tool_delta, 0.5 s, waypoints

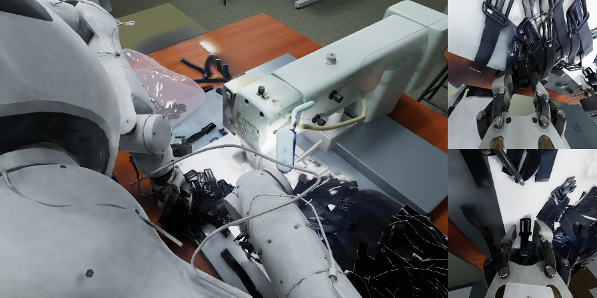R 97 701 319, 14 98 13, 77 -19 61, 34. L -108 691 421, 23 97 -6, 94 -24 -23, 36. Camera 720, 0 75 66, 100 0 0

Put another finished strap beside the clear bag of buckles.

R500500500500500500501 L497500500500499501464
